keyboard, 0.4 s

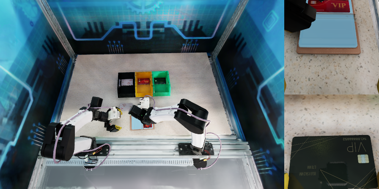R 3 926 419, -3 75 66, 100 1 4, 84. L -145 888 328, 80 60 1, 4 -3 -100, 88. Camera 942, -1 86 50, 100 1 0

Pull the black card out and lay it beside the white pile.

R> x4
